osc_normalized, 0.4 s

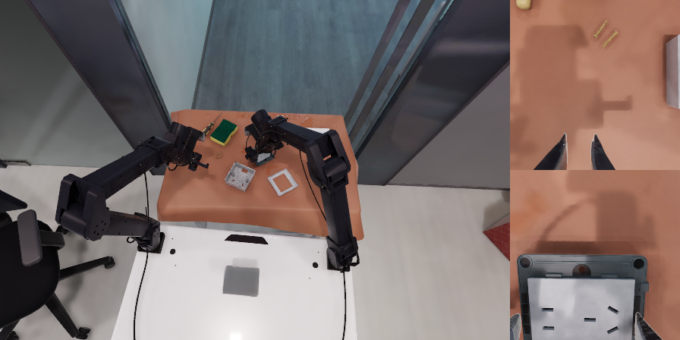R 385 -31 39, 19 15 -97, 60 -80 -1, 73. L 282 208 122, 40 -13 -91, -34 -94 -1, 15. Camera -177 -40 979, 46 3 -89, 9 -100 1

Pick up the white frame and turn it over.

[-0.296, -0.157, 0.107, -0.044, 0.060, -0.033, -0.73, 0.000, 0.000, 0.000, 0.000, 0.000, 0.000, 0.66]
